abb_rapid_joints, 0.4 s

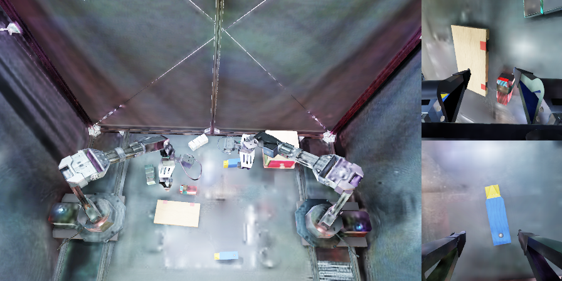R joints -41 11 14 11 52 -43, 255 -122 92, 2 25 -97, 100 -8 0, 63. L joints 42 10 22 -24 75 50, 138 185 91, -48 -7 -88, 88 -1 -48, 63. Camera -226 22 1221, 45 -1 -89, 2 -100 2
T_ROB_R: MoveAbsJ [-41.2,10.9,14.3,11.3,52.5,-42.6], vmax, fine, tool0;
T_ROB_R: g_MoveTo 62.8;
T_ROB_L: MoveAbsJ [41.5,10.0,22.0,-24.4,75.4,50.2], vmax, fine, tool0;
T_ROB_L: g_MoveTo 62.8;

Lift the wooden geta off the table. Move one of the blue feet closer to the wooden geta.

T_ROB_R: MoveAbsJ [-41.9,14.4,8.7,9.3,55.9,-43.6], vmax, fine, tool0;
T_ROB_L: MoveAbsJ [47.6,23.8,11.5,-28.9,92.0,57.5], vmax, fine, tool0;
